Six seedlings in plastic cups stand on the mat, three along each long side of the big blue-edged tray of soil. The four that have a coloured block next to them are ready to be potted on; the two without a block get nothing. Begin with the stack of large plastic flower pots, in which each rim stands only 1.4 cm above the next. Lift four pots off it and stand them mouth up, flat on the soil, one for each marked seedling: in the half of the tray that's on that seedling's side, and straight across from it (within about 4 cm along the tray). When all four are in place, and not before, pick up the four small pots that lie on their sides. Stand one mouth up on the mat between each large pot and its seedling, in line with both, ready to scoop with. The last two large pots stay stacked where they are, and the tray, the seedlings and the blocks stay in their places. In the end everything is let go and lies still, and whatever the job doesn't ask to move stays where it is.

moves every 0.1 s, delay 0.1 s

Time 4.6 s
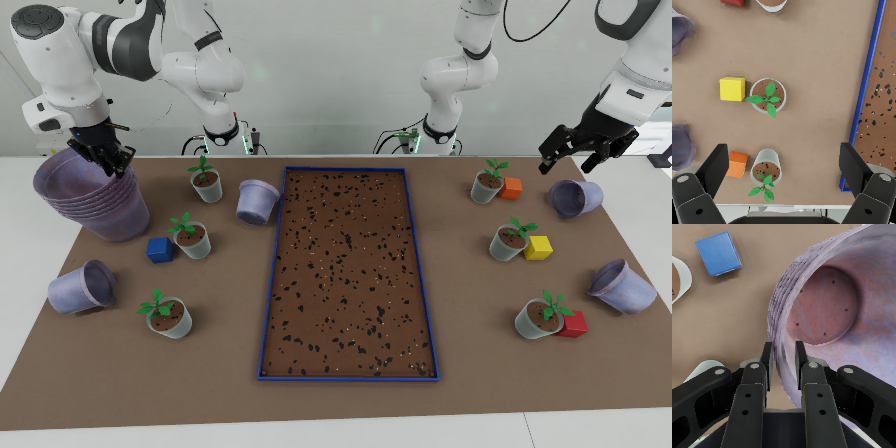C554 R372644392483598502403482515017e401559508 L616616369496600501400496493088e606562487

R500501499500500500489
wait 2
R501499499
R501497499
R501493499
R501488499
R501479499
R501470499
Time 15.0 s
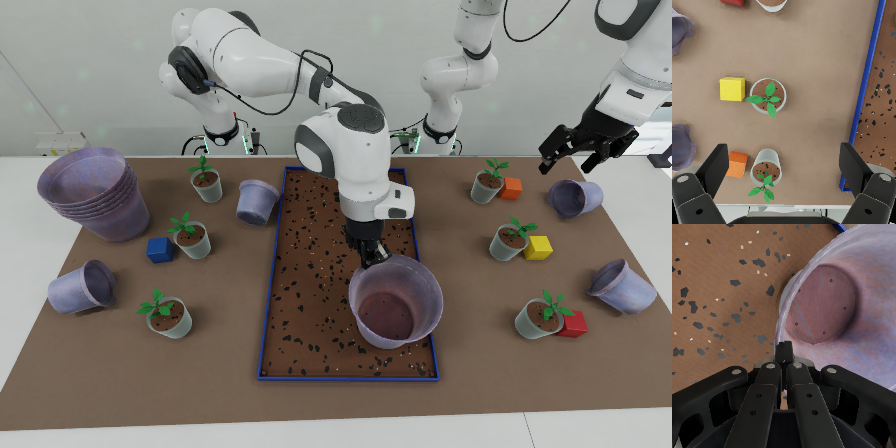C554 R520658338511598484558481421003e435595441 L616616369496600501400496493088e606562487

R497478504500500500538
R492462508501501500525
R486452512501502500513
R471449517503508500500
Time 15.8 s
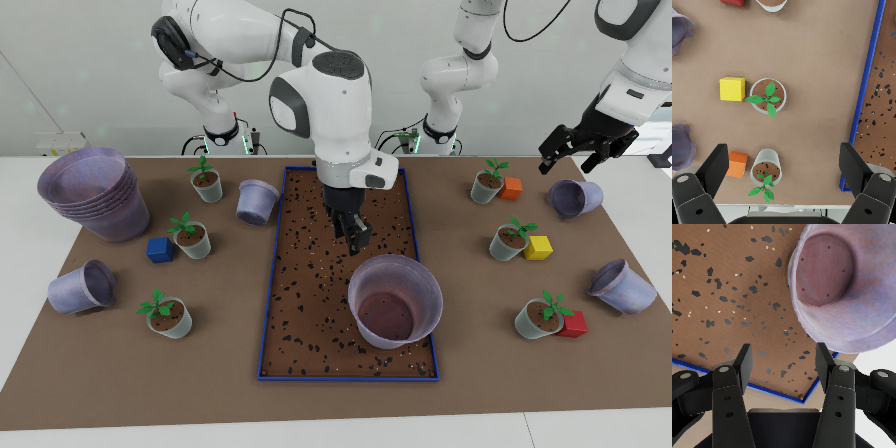C554 R508641341507598481547480414055e429585447 L616616369496600501400496493088e606562487

R416469544509535497500
R415474545508538498500
R416478546507540498500
R420484546506541497500
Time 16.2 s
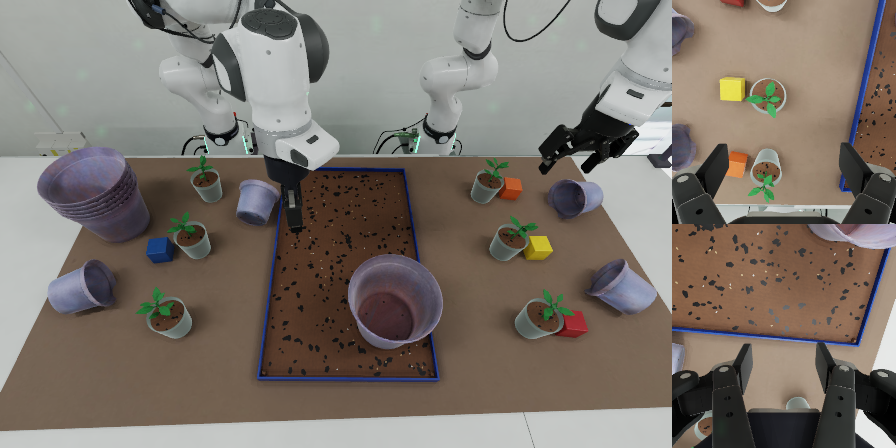C554 R479630350501599486508486401055e416570462 L616616369496600501400496493088e606562487

R423488545505542497500
R426491543505542497500
R429493542504541497500
R432495540503541497500
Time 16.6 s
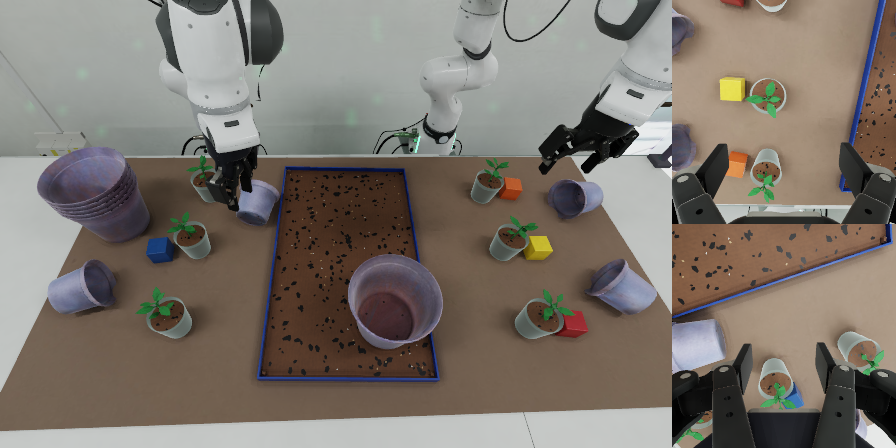C554 R451627360495599490464489407055e409563477 L616616369496600501400496493088e606562487

R433496538502541497500
R433498538501541498500
R433499537501541498500
R431501537500540499500
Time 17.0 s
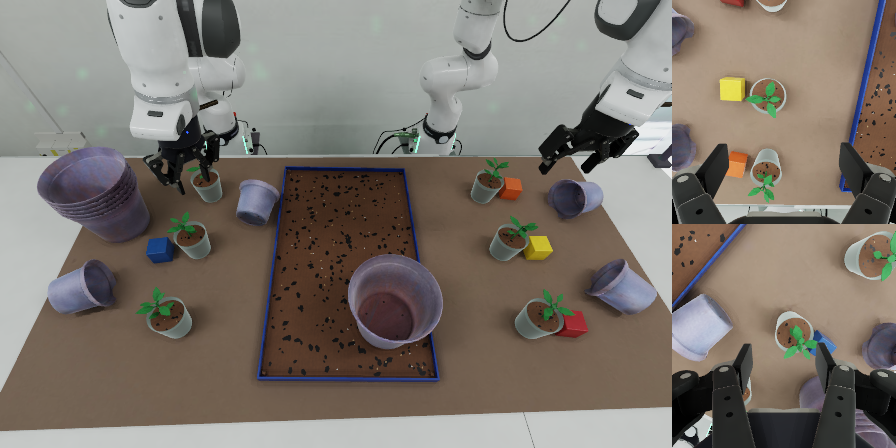C554 R426627370490599495427489433055e405560490 L616616369496600501400496493088e606562487

R429502536499540500500
R430505534498537501500
R431506532498535502500
R437508529497530503500
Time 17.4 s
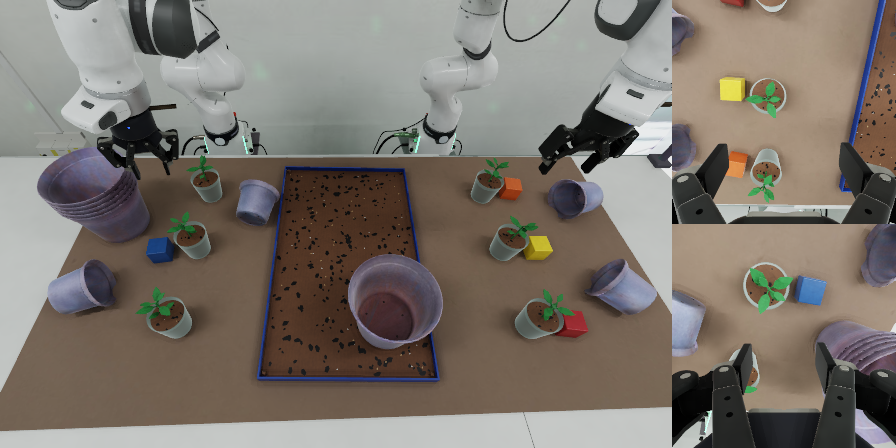C554 R404630379488599499407488466055e403559498 L616616369496600501400496493088e606562487

R442508524497527503500
R453509518496521503500
R461509513496517502500
R473509508496512502500
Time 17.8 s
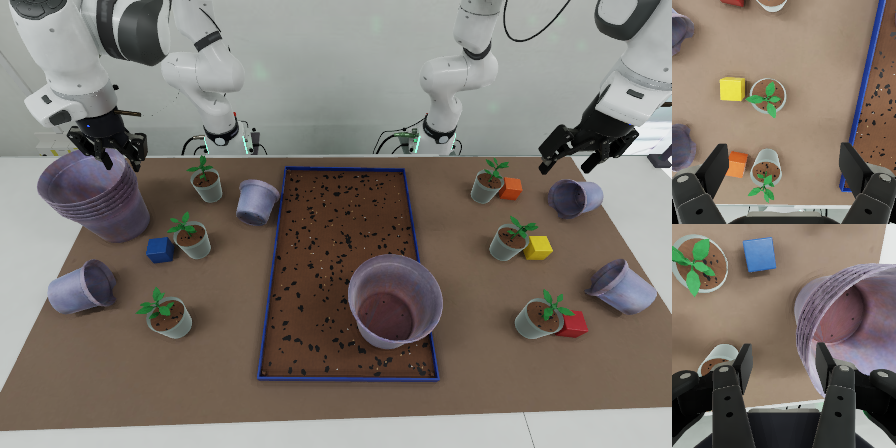C554 R381635389484599504401484500055e402559505 L616616369496600501400496493088e606562487

R481509505497509501500
R489508502497506501500
R493507500497504501500
R496505498497503501500
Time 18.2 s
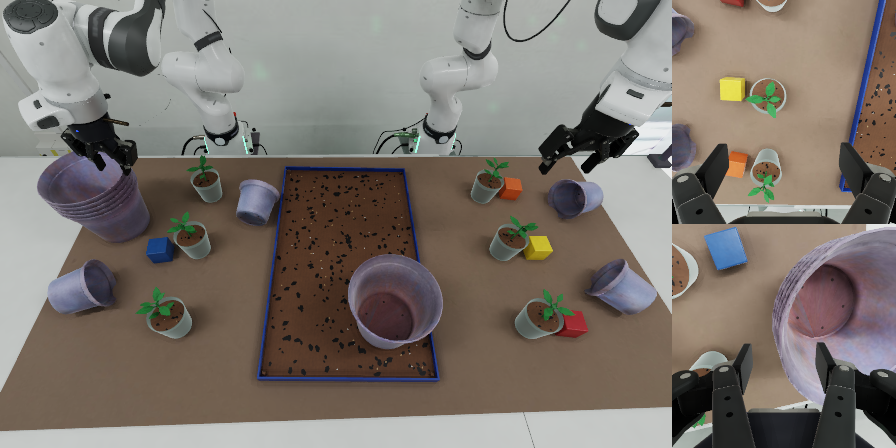C554 R373641392483598505402483511055e402559506 L616616369496600501400496493088e606562487

R498503497497502501500
R500501496497501501500
R501500495
R502499495
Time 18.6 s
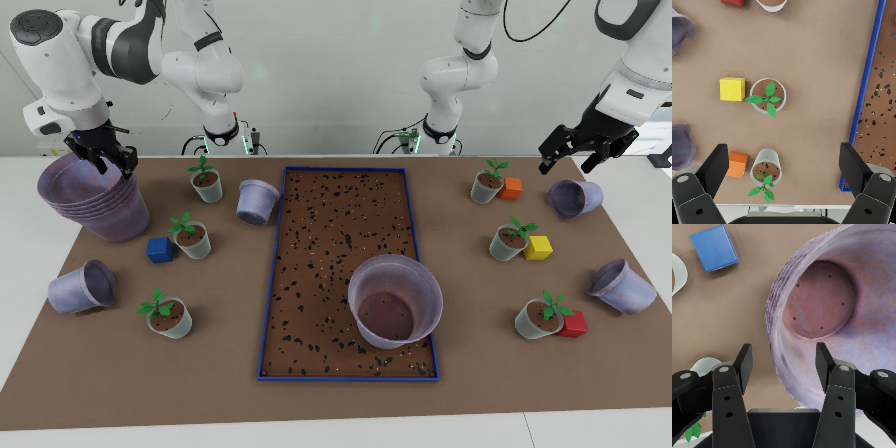C554 R371645393483598505403482515055e402559506 L616616369496600501400496493088e606562487

R502499494
R503498494
R503497493
R503496493
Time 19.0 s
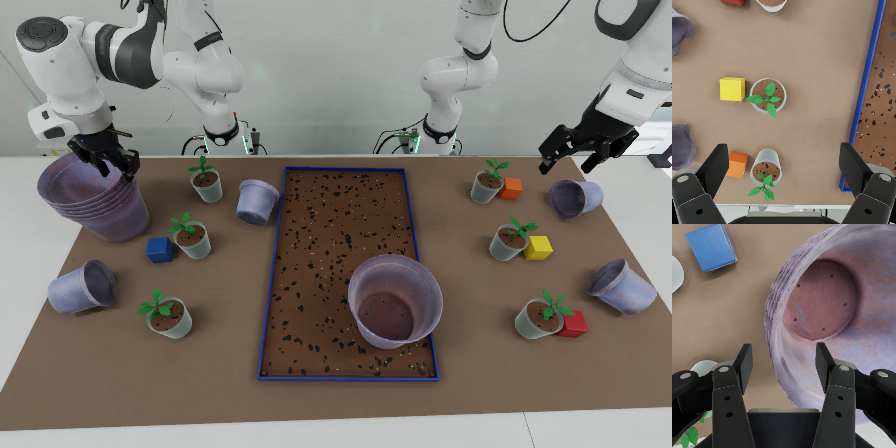C554 R371648393482598505403482515055e402559506 L616616369496600501400496493088e606562487

R503495493
R503495493
R503495492
R502494492
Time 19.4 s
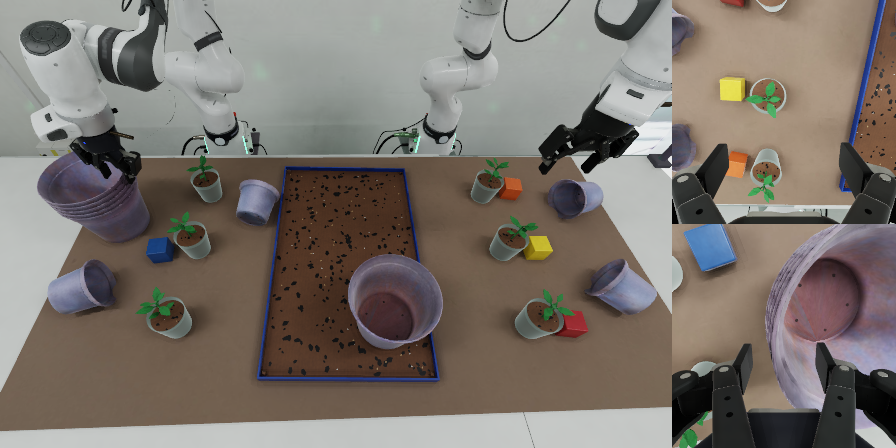C554 R371649394482598505403482515055e402559506 L616616369496600501400496493088e606562487

R502492492
R502491492
R503491492
R503491492
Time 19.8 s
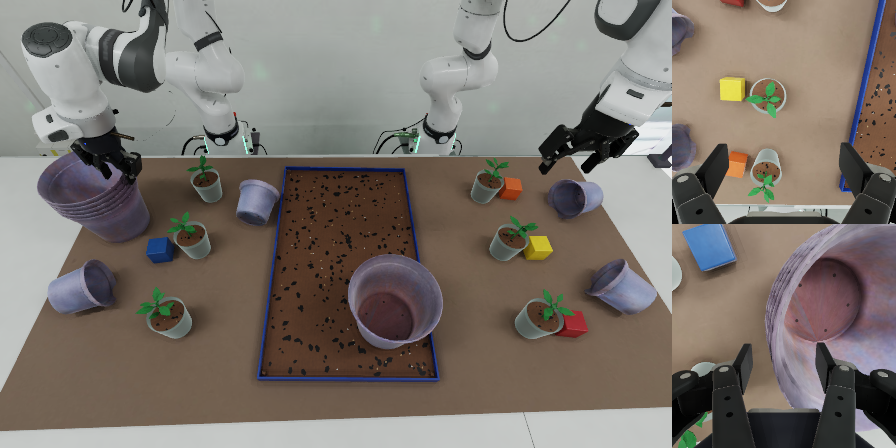C554 R371650393482598504403482515055e402559506 L616616369496600501400496493088e606562487

R503491493
R503492494
R503493495
R503496497
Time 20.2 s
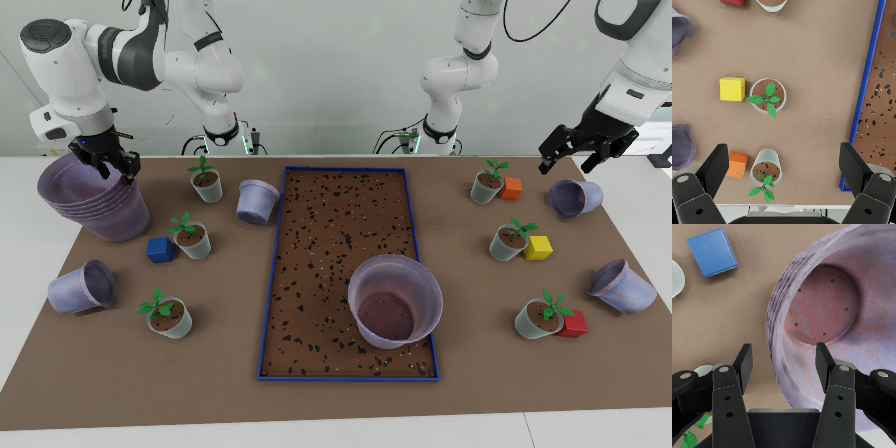C554 R371648392482598502403482516055e402559507 L616616369496600501400496493088e606562487

R502498499
hold
hold
hold
hold
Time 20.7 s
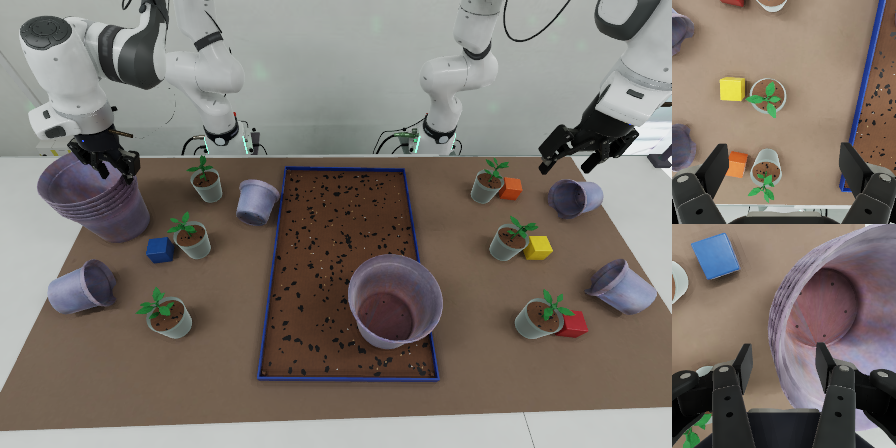C554 R372647391482598502403482515055e402559507 L616616369496600501400496493088e606562487

hold
hold
hold
R499501499500500499460
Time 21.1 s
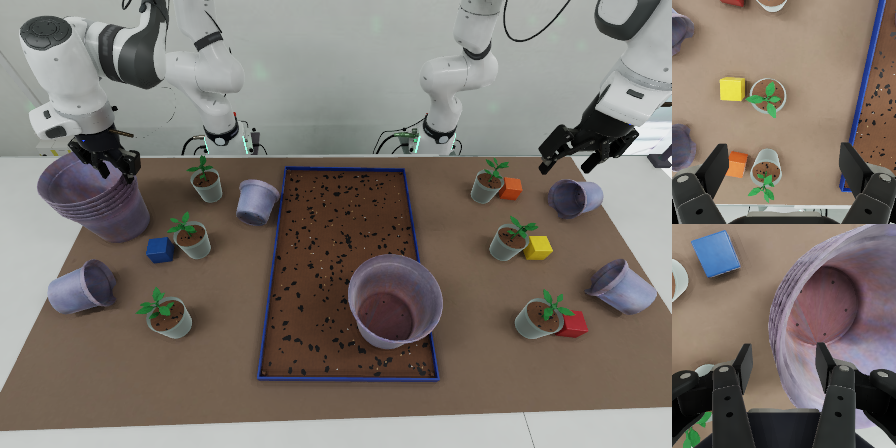C554 R372647392482598502403482515055e402559507 L616616369496600501400496493088e606562487

R499501499500500499460
R499501499500500499460
R500501499500500499464
R500501499500500500480
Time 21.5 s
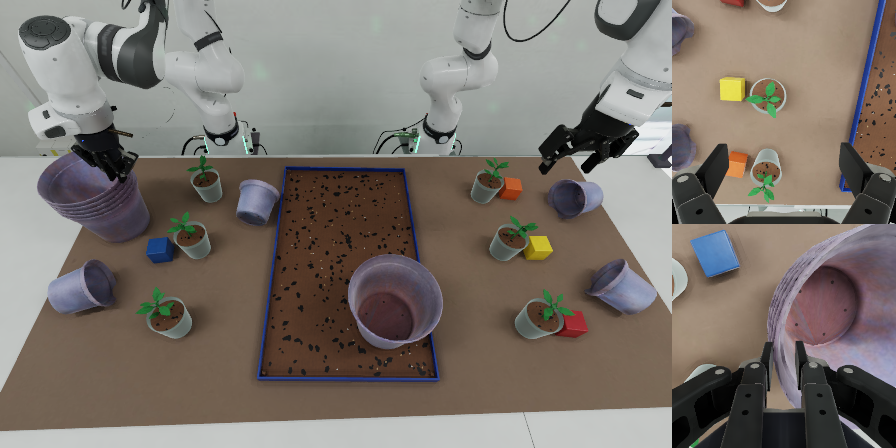C554 R371647392482598502403482515017e402559507 L616616369496600501400496493088e606562487

R501501499500500500489
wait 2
R501499499
R501497499
R501493499
R501488499
R501480499
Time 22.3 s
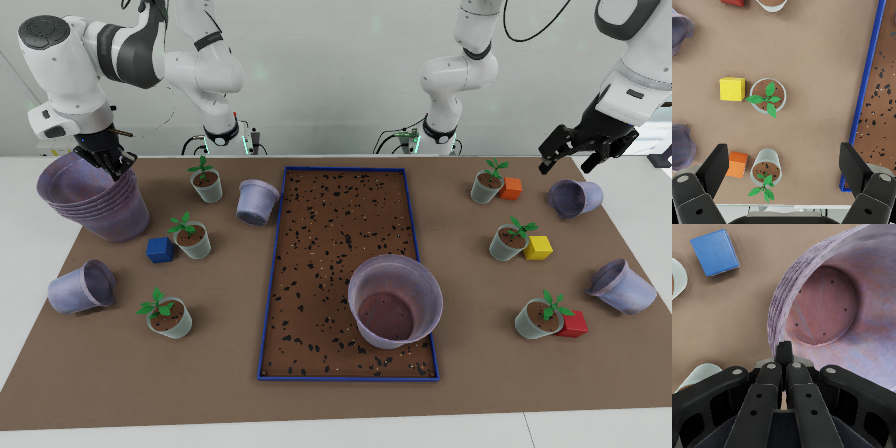C554 R371647392482598503403482514002e402559507 L616616369496600501400496493088e606562487

R500473499
R500464499
R501457501
R501447502
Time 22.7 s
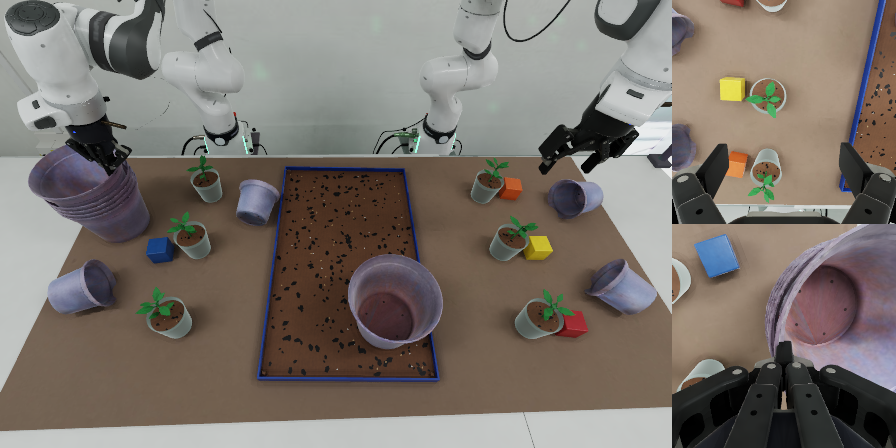C554 R371641391482598503403481515002e402559507 L616616369496600501400496493088e606562487

R502440502
R503436503
R504434503
R504441503
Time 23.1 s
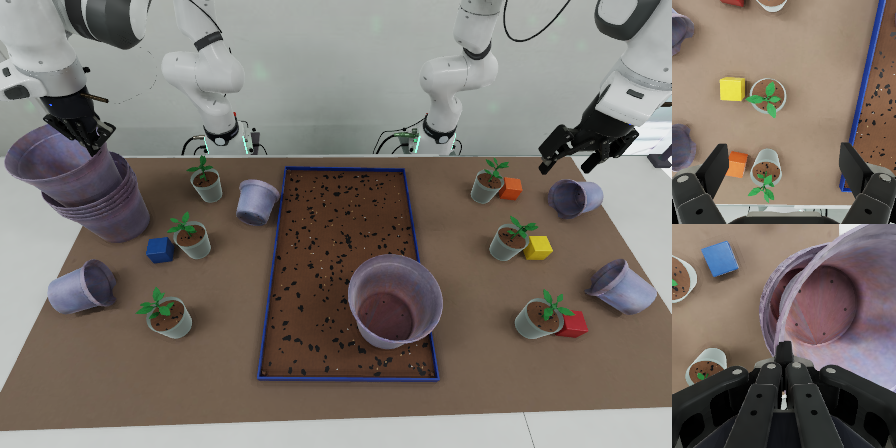C554 R370624391481598503403481515002e402559507 L616616369496600501400496493088e606562487

R505449503
R505465502
R505477500
R505489499
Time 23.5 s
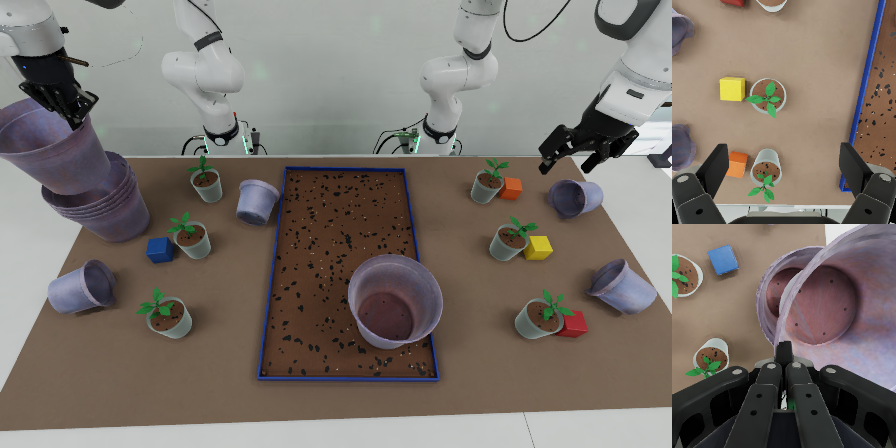C554 R370609392480598502403480515002e402559507 L616616369496600501400496493088e606562487

R505496499
R505499498
R505499498
R505499498
R505499498
R504499498
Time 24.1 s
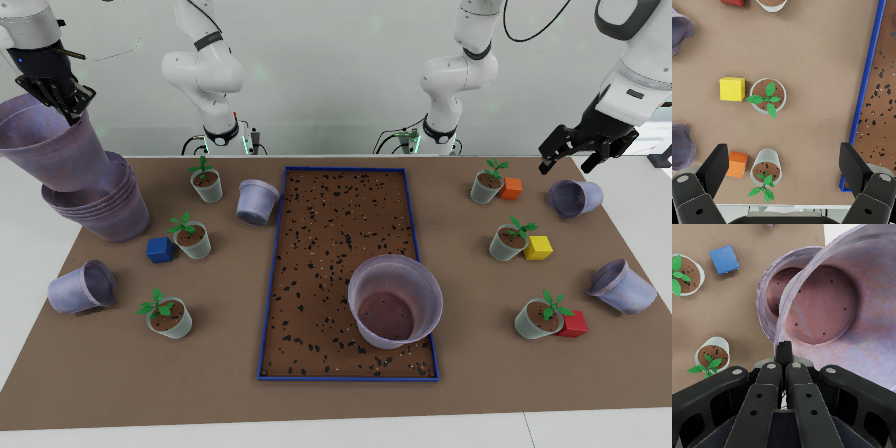C554 R371607392481598502403481515002e402559507 L616616369496600501400496493088e606562487

R503499498
R502500499
hold
hold
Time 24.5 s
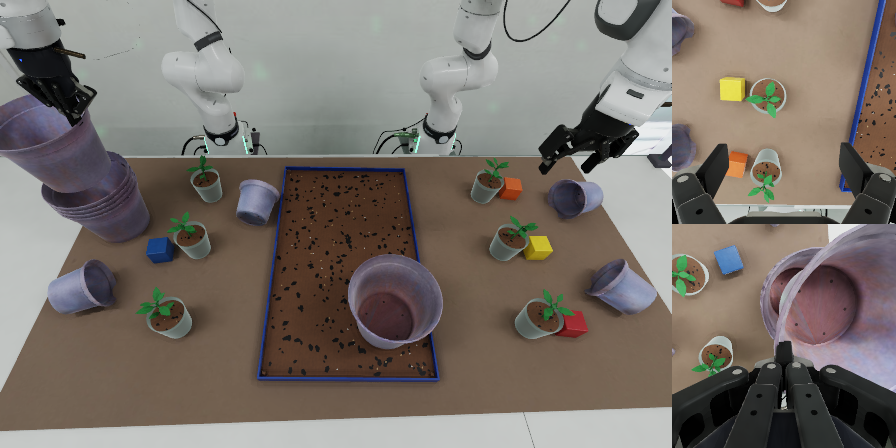C554 R372607392482598502403482514002e402559506 L616616369496600501400496493088e606562487

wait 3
R509497501500498499498
R519494501501495499498
R534492501501490499498
R545491501501486498498
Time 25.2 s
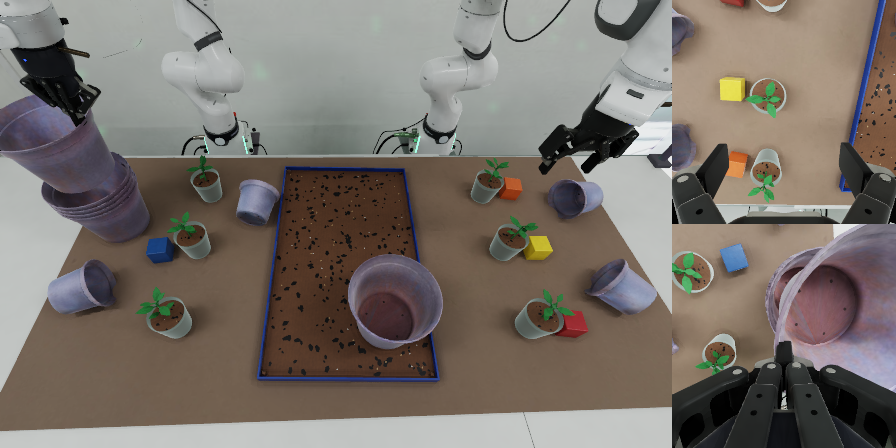C554 R375606391483599503402483511002e402559506 L616616369496600501400496493088e606562487

R557492501501480498498
R564493502501477497498
R573494504501471497498
R579494506501467497498
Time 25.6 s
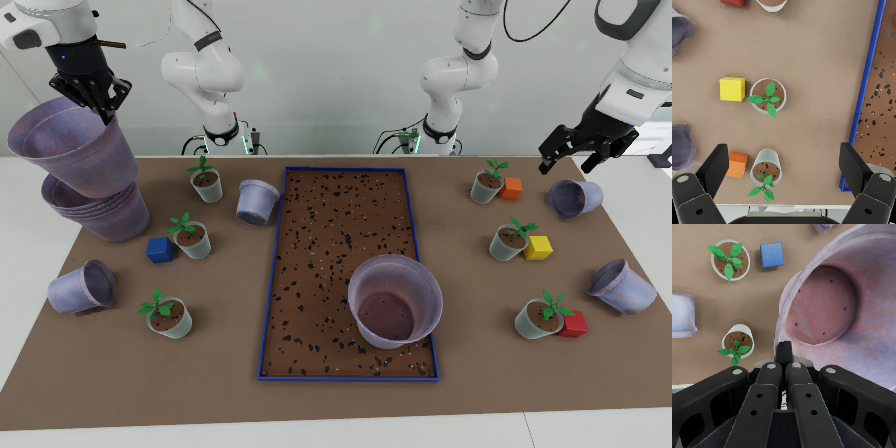C554 R392605390486599501401486491002e403559506 L616616369496600501400496493088e606562487

R583496507501463497498
R584497507500460496498
R582501506500459496499
R580503504499458496498
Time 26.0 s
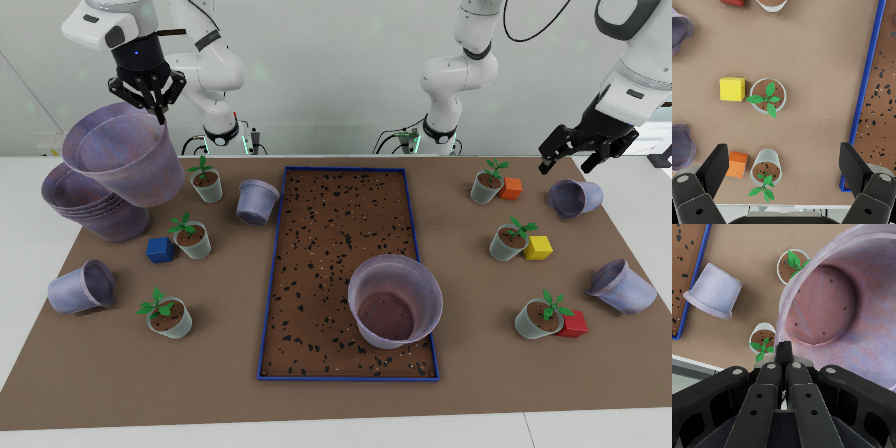C554 R419604391490599499412491454002e404559506 L616616369496600501400496493088e606562487

R578508500498458497499
R577513498498458497498
R576519496497458497499
R576524495497458497499
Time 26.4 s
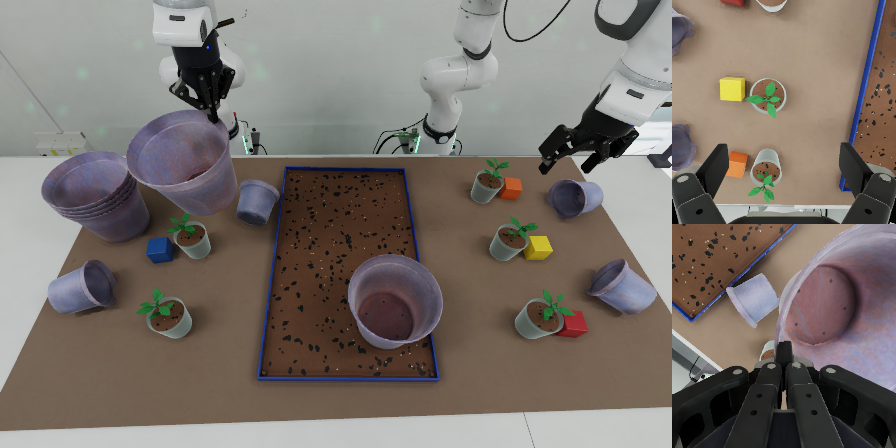C554 R443605393495600495440493420002e404559505 L616616369496600501400496493088e606562487

R575531496497458498498
R574536497496458499499
R574542499496458499499
R574545500495458499499
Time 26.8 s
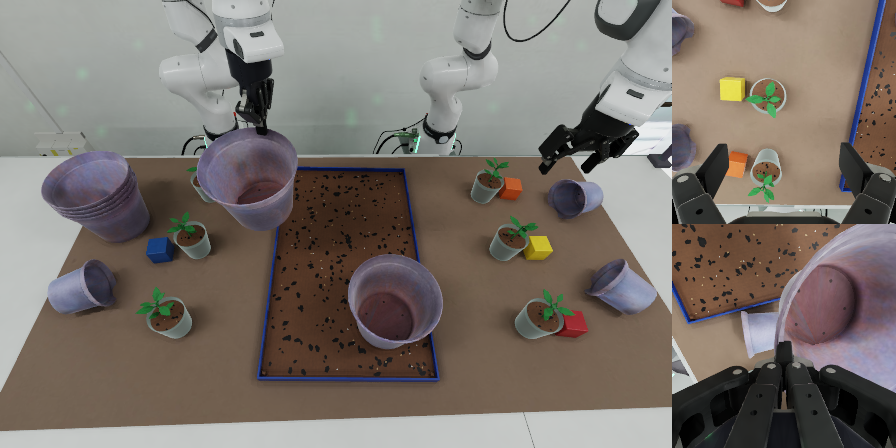C554 R467613391500600491480491402002e406559500 L616616369496600501400496493088e606562487

R575547500495459499499
R575548500494459499499
R573547500494463500499
R571546499493465501499
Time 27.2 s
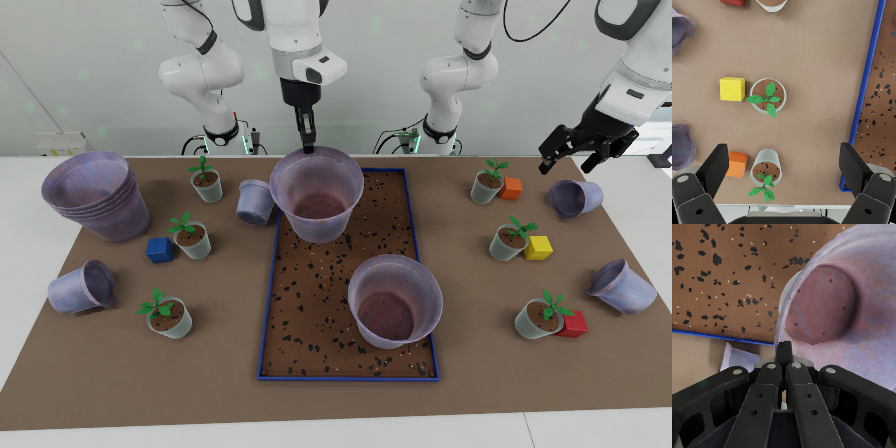C554 R490626392507599489523488403002e410560493 L616616369496600501400496493088e606562487

R564544498493470502499
R559541496492474502499
R549536494493481502499
R541531493494487501499
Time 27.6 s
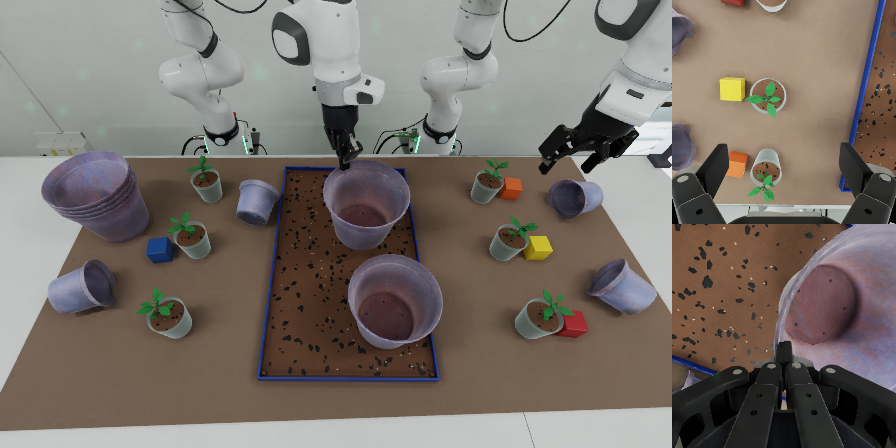C554 R510639393511599487550484415002e416562484 L616616369496600501400496493088e606562487

R531526493496492501498
R524522493496496501498
R518518493496497501498
R515516494496499501498
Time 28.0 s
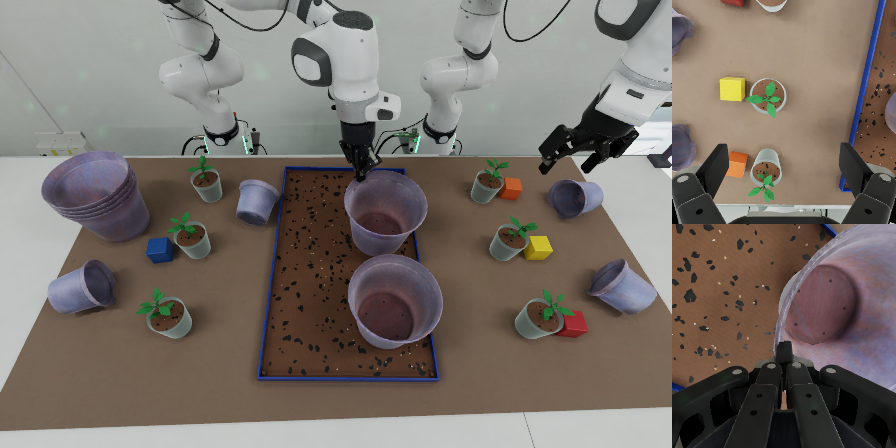C554 R519648393511599488557483420002e420565477 L616616369496600501400496493088e606562487

R512514495496500501498
R510513496496500501498
R509511496496501501498
R508510497496501501498
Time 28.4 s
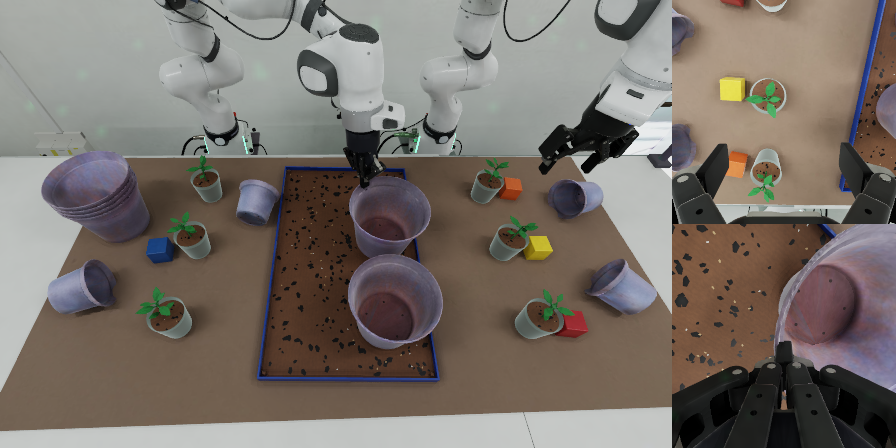C554 R522653392511599488558484421002e422566474 L616616369496600501400496493088e606562487

R507509497496501500498
R506509497496501500498
R505508497495501500498
R504508497495502501498
